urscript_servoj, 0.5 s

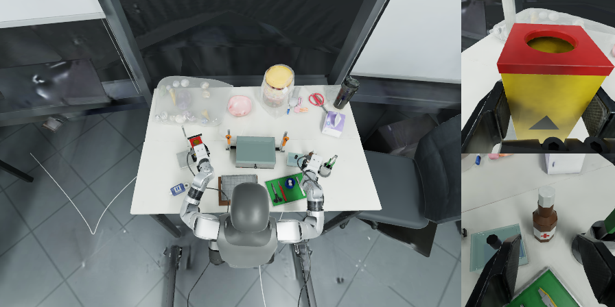R joints -22 -42 -12 -11 65 51 -38, 366 -313 111, 82 -32 -47, -36 -93 0, 51. L joints -32 35 -9 -11 -53 34 57, 405 238 143, 88 41 -26, 42 -91 0, 52. Camera -173 44 1160, 47 3 -88, 5 -100 -1
servoj([-0.3799, -0.7320, -0.2100, -0.1879, 1.1280, 0.8815, -0.6607]) # right
rq_move(103) # right
servoj([-0.5661, 0.6037, -0.1578, -0.1987, -0.9289, 0.5934, 0.9924]) # left
rq_move(100) # left

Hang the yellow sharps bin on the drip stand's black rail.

rq_move(102) # right
servoj([-0.6463, 0.5879, -0.1786, -0.0883, -0.9070, 0.5830, 0.9392]) # left
rq_move(135) # left
